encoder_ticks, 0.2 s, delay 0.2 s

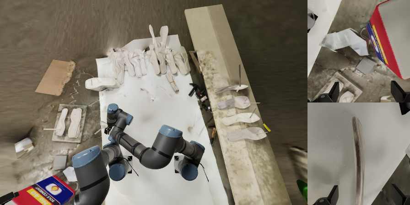R joints -27 -128 -90 -50 124 -177, 289 366 50, -49 27 -83, -72 41 56, 87. L joints 23 -86 -69 -115 90 -104, -40 693 497, -1 0 -100, -59 81 0, 87. Camera 286 -2 1215, 21 0 -98, 0 -100 0
1745,589,1029,1476,3458,36,87,2304,1066,1266,738,3075,868,87

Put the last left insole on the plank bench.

1745,586,1026,1483,3458,36,87,2304,1066,1266,738,3075,868,88
